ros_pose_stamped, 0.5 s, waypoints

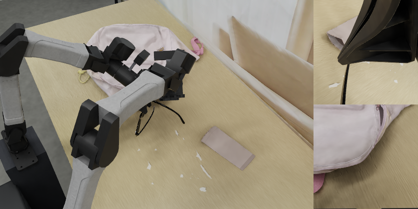R 479 -2 156, 39 61 -69, 85 -52 2, 0. L 404 28 127, 42 -77 -48, -65 -63 43, 58. Camera 12 -621 940, 38 57 -73, 83 -56 -1
right_pose: {position: {x: 0.4786, y: -0.0022, z: 0.1555}, orientation: {x: -0.799, y: -0.452, z: -0.349, w: 0.185}}
right_gripper: {position: 0.0000}
left_pose: {position: {x: 0.4044, y: 0.0277, z: 0.1274}, orientation: {x: 0.827, y: -0.234, z: 0.360, w: 0.365}}
left_gripper: {position: 0.0577}

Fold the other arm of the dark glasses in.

right_pose: {position: {x: 0.5044, y: 0.0297, z: 0.1210}, orientation: {x: -0.805, y: -0.444, z: -0.349, w: 0.181}}
left_pose: {position: {x: 0.4041, y: 0.0274, z: 0.1273}, orientation: {x: 0.827, y: -0.234, z: 0.359, w: 0.365}}
left_gripper: {position: 0.0429}
